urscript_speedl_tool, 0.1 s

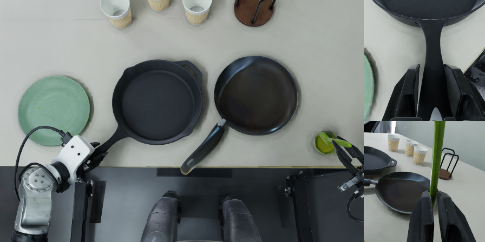R 287 703 100, -56 9 82, 79 -23 56, 6. L -210 800 100, 52 70 50, 69 0 -73, 25. Camera 865, -3 98 20, 100 3 0

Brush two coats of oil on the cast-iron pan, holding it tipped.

speedl(in_tool([-0.011, 0.024, -0.020, -0.07, -0.01, 0.05]), a=5) # right
rq_move(255) # right
speedl(in_tool([0.000, 0.000, 0.000, 0.00, 0.00, 0.00]), a=5) # left
rq_move(255) # left
